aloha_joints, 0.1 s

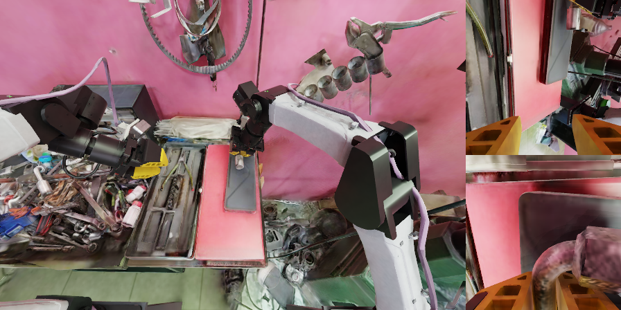R joints 31 135 121 -59 -13 33, 432 -8 83, 13 34 -93, 1 -94 -34, 15. L joints -2 88 73 -63 46 -14, 299 183 195, 12 -73 -68, 7 -67 73, 38. Camera 57 1 557, 61 1 -79, 1 -100 -1
[-0.030, 1.544, 1.272, -1.093, 0.804, -0.240, 0.40, 0.537, 2.355, 2.109, -1.033, -0.224, 0.582, 0.16]

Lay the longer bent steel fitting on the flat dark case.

[-0.030, 1.544, 1.272, -1.094, 0.804, -0.239, 0.40, 0.537, 2.354, 2.117, -1.040, -0.224, 0.579, 0.00]
